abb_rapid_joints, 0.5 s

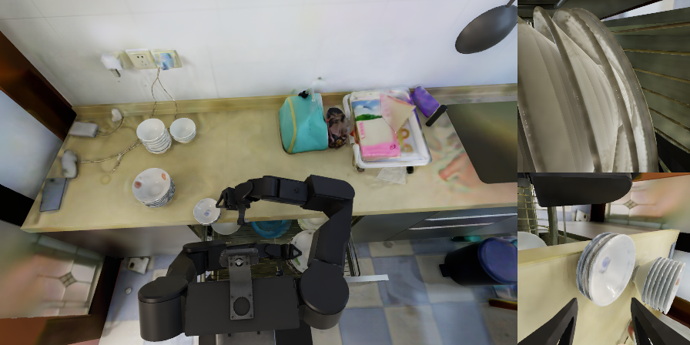R joints -68 21 67 -114 28 62 -19, 334 75 93, -7 74 -67, -6 67 74, 48. L joints 27 -2 -93 69 -68 -10 12, 198 -217 -261, -6 -84 -53, 6 53 -85, 72. Camera -11 -49 1021, 46 -2 -89, -7 -100 -1
T_ROB_R: MoveAbsJ [-67.9,21.5,66.7,-114.2,27.5,62.3,-19.2], vmax, fine, tool0;
T_ROB_R: g_MoveTo 48.2;
T_ROB_L: MoveAbsJ [27.3,-2.1,-92.9,69.2,-68.4,-9.6,11.7], vmax, fine, tool0;
T_ROB_L: g_MoveTo 71.8;

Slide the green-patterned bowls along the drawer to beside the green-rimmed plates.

T_ROB_R: MoveAbsJ [-68.4,21.7,66.6,-113.4,27.6,62.1,-19.7], vmax, fine, tool0;
T_ROB_R: g_MoveTo 47.8;
T_ROB_L: MoveAbsJ [26.6,5.9,-92.8,60.9,-68.1,-8.8,12.1], vmax, fine, tool0;
T_ROB_L: g_MoveTo 70.8;
